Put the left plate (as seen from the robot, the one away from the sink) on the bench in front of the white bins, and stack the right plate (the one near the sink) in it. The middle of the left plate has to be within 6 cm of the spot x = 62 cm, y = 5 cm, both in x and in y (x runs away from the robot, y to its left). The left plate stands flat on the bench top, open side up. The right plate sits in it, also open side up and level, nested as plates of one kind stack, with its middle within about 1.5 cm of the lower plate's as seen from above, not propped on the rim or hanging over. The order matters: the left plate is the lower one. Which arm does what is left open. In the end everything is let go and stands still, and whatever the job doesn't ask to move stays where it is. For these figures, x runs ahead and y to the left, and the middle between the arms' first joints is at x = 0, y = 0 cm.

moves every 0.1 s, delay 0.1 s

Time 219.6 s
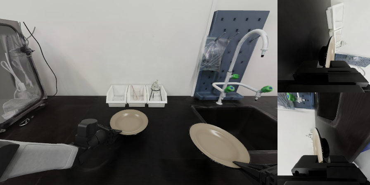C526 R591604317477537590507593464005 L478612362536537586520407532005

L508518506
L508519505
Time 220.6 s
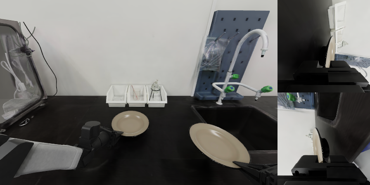C526 R591604317477537590507593464005 L481617363535538585521408533005

L500502502
L499499502
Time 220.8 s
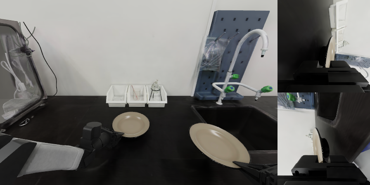C526 R591604317477537590507593464005 L481618364535539585521408533005

hold
hold
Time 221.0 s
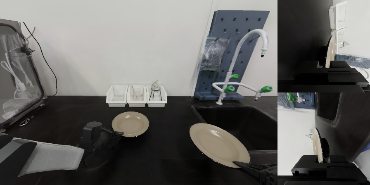C526 R591604317477537590507593464005 L480618364534538586521408533005

hold
hold
R487497507500499499495 L500501500500501500540
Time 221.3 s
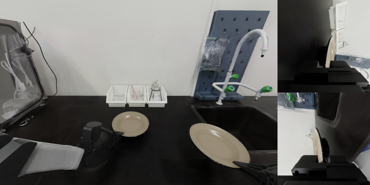C526 R591604317477537590507593464005 L480618364534538586521408533005

R474494513500498499495 L501502500500501500540
R476493512 L500504499499501500534
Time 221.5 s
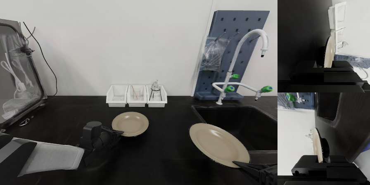C526 R588604318477538590508593463005 L481615365534536587520407530034

R473490514501498500495 L497509490497501501513
R471487518501499499495 L495512483495501501500
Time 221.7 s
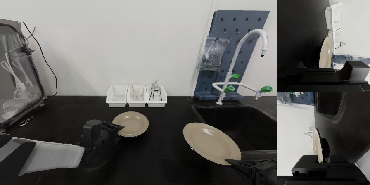C526 R584604319475539589509592462005 L481614366534534588519406529048

R465485521502498499495 L493512478495501502500
R463485522 L489510470495501502500
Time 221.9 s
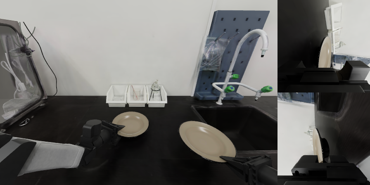C526 R578602323472538588511593464005 L481615365534534587519406529048

R464488522500500500495 L487505464495501502500
R465490522500500500495 L485501462496501502500
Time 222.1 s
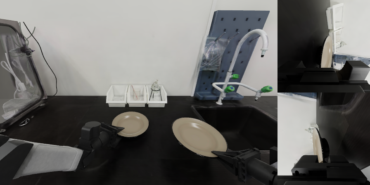C526 R571600326470538588513593465005 L480615361534535587519407530048

R465490523500500500495 L483495458497501501500
R465491522500500500495 L481494454496501502500
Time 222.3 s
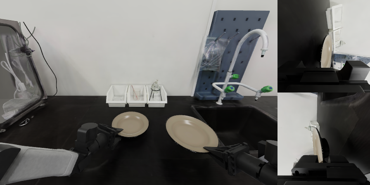C526 R565598329468538587514593465005 L479612357535534587519406529048

R464492523500500499495 L479493452496501502500
R464493522500500499495 L477491453496501502500
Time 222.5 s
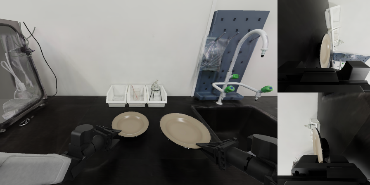C526 R558597333467538586516592465005 L477607351536533587519406528048

R464494522 L476494453495501503500
R464496521499500500495 L477496452494501503500
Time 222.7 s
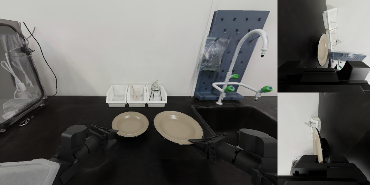C526 R552596336465538586517592466005 L474602345536532588518406527048

R476497515 L482505463494501503500
R475498515500501500495 L483505464494501503500
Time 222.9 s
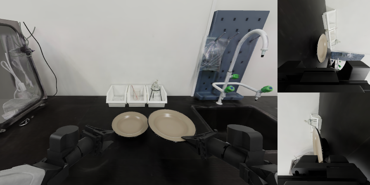C526 R546596339464539585518592466005 L472597340536531588517405527048

R470499517500501499495 L482507460493501504500
R462499521500499499495 L479504454493501504500
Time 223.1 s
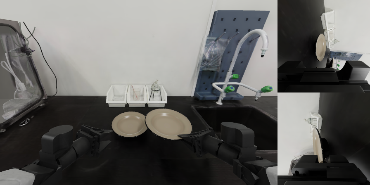C526 R543597342464539585519592465005 L471596336536533587518406529048

R458499521500498500495 L484506466496501503500
R460499521500499500495 L489514478496501503500
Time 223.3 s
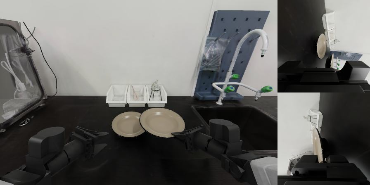C526 R536597345462539584520592466005 L468590332536531588517405526048

R461501520500499500495 L492527484493501504500
R461502520500499499495 L492531485492500504500
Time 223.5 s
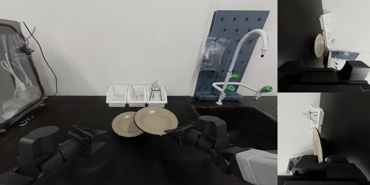C526 R529597349461539583521592466005 L468590331536530588517405526048

R460502520500499499495 L492530485492500504500
R460502520500499499495 L492529486492500504500
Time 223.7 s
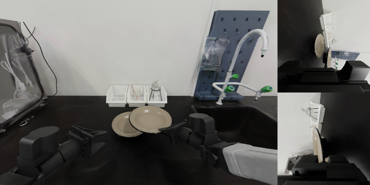C526 R523598352459540582523591467005 L468591331536532588518405527048

R459501519500499500495 L494523489494500503500
R462500518501499500495 L497511493497501502500
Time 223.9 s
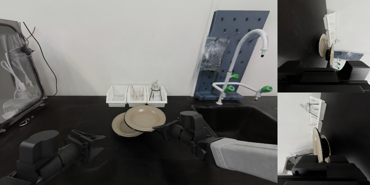C526 R516599356458541581524591467005 L467596329535537586519407532048

R467500515501499500495 L499504496
R472500512 L499500498
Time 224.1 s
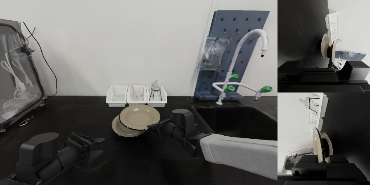C526 R510599358456540580525591468005 L467597328535538586520408532048

R483500507
R485499506500501500495
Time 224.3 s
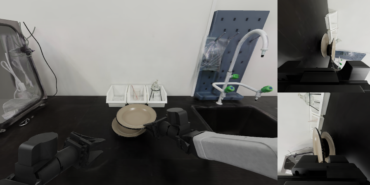C526 R507600360456540580525591468005 L466596328536538586521408532048

R485499505
R483499506500500500495
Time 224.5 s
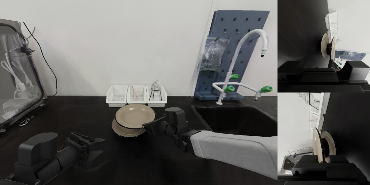C526 R506600361456540580525591468005 L466597328536538585521408532048

R483499503
R485500502
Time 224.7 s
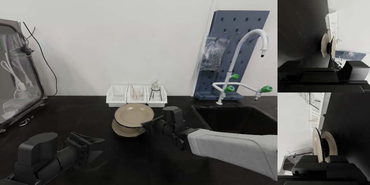C526 R505600362456541580526591468005 L466597328536538585521408532048

R486500502
R486500503
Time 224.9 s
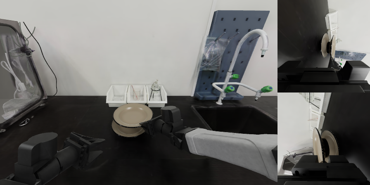C526 R503600363455541580526591468005 L466597328536538585521408532048

R486500503500500500495
R488500501
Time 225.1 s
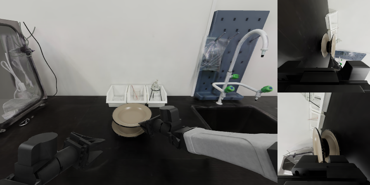C526 R502600364455541579526591468005 L466597328536538585521408532048

R491499500
R492499499
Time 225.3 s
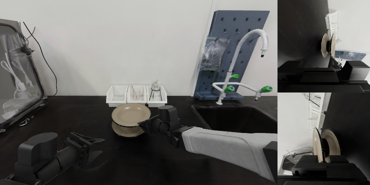C526 R501601364455541579526591468005 L466597328536538585521408532048

R493498499
R493499498
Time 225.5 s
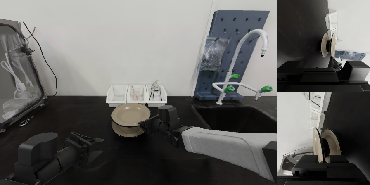C526 R501600364455541579526591468005 L466597328536538585521408532048

R493499498
R494499498
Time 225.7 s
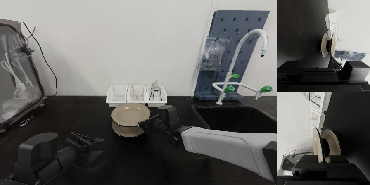C526 R500600364455541580526591468005 L466597328536538585521408532048

R497500499
hold
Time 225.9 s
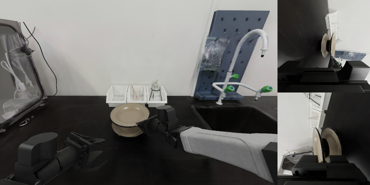C526 R499600363455541579526591468005 L466597328536538585521408532048

R502500501
hold
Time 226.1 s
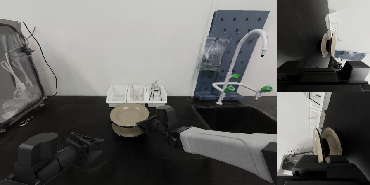C526 R499600363455541580526591468005 L466597328536538585521408532048

hold
hold
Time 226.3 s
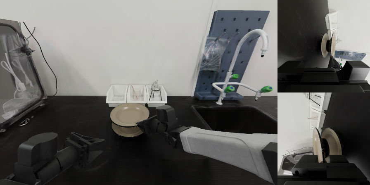C526 R499600364455541580526591468005 L466597328536538585521408532048

hold
R501508501
R502515501
R502517501
R502521498
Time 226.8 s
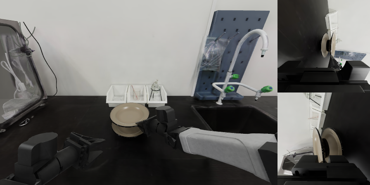C526 R499601364455539580525592469005 L466597328536538585521408532048

R502522496498499500495
R503523495
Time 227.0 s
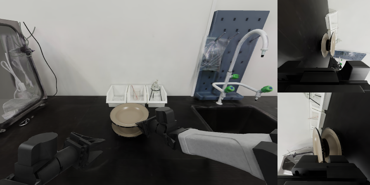C526 R498602365455538581525592470005 L466597328536538585521408532048

R504525494497500499495
R504527493496500499495
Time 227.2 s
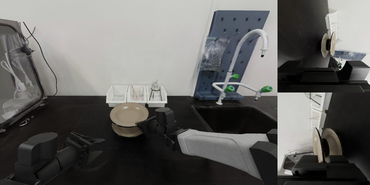C526 R498603365455537581524593471005 L466597328536538585521408532048

R504527494496500499495
R504527494497500499495
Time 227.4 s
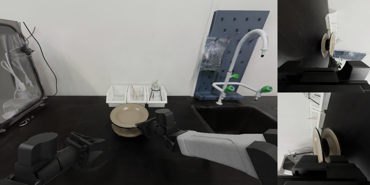C526 R498604365455538581524592470005 L466597328536538585521408532048

R504524493497500499495
R505522493496500499495
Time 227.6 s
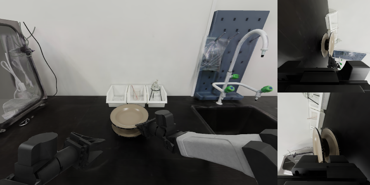C526 R498606365455537581524593471005 L466597328536538585521408532048

R505519493496500498495
R504516494497499499495
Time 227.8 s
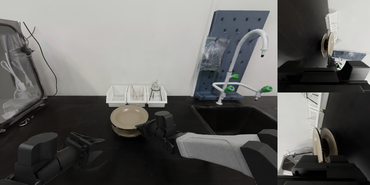C526 R498606365455538581524592470005 L466597328536538585521408532048

R504516494497499499495
R504516494497499499495
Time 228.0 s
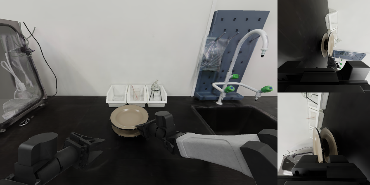C526 R498607365455538581524592470005 L466597328536538585521408532048

R504514494497499499495
R503509496
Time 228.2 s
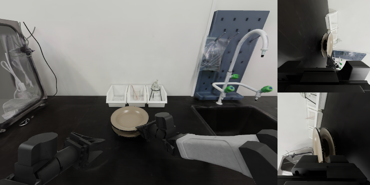C526 R499610364455540580525591468005 L466597328536538585521408532048

R502503499
hold
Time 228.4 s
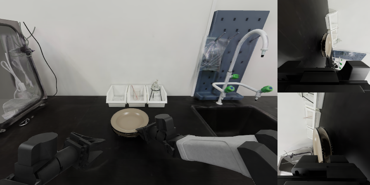C526 R499611363455541579525591467005 L466597328536538585521408532048

R501499501
hold
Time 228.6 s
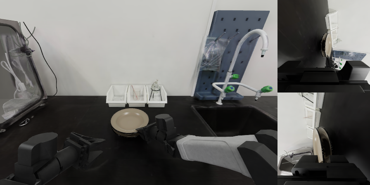C526 R499611363454541579525591468005 L466597328536538585521408532048

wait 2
R500500500500500500526
R500500500500500500526
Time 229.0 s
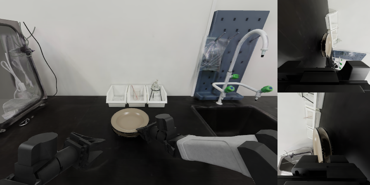C526 R499610363454540579525591468009 L466597328536538585521408532048

R503500494500500499522
R507501488
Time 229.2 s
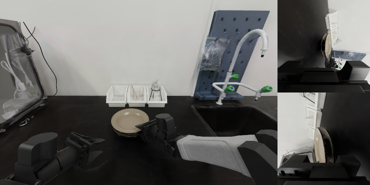C526 R499609364454539580524592469032 L466597328536538585521408532048

R512498480
R516488474
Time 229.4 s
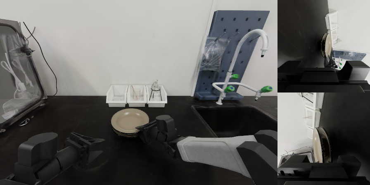C526 R500612361454540579524591468031 L466597328536538585521408532048

R519480467
R521478464
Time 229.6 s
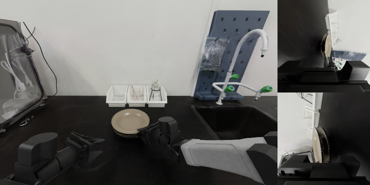C526 R503610356454541579525591467031 L466597328536538585521408532048

R517479472
R519471470
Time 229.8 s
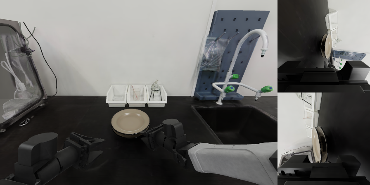C526 R506608351454542579525591466031 L466597328536538585521408532048

R522466465
R525463459
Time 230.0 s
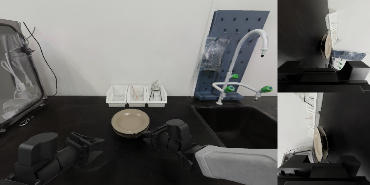C526 R509604346454541579525591466031 L466597328536538585521408532048

R524461459
R516475472
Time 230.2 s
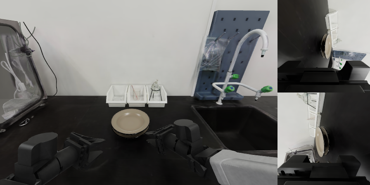C526 R513597340454540579524592468031 L466597328536538585521408532048

R509490484
R505503492
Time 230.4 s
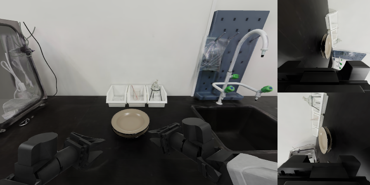C526 R514592338453537580522593470031 L466597328536538585521408532048

R505508493498500497500
R504506494498500497500
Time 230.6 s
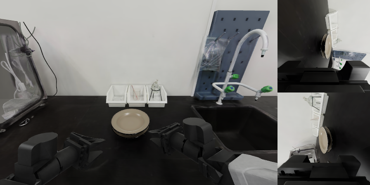C526 R514593337454538580523592469031 L466597328536538585521408532048

R504505495
R504501496
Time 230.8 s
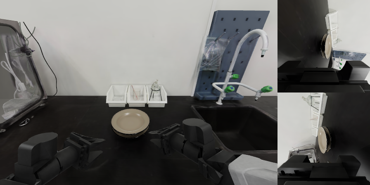C526 R514595337454540579524591467031 L466597328536538585521408532048

R503497498
R502496499
